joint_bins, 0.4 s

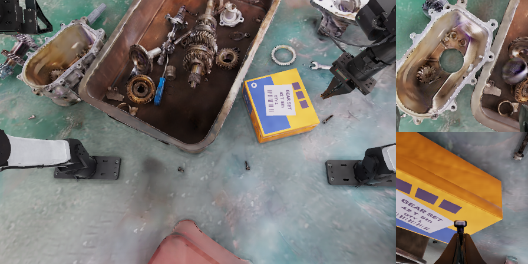R joints 15 81 61 -75 -27 57, 184 -273 126, -19 42 -89, -71 -69 -18, 5. L joints 12 77 97 -85 5 11, 270 441 295, 43 -1 -90, -1 -100 0, 98. Camera -114 6 705, 31 8 -95, 3 -100 -8

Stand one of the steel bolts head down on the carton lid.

124 139 110 137 84 150 0 128 128 128 128 128 128 255
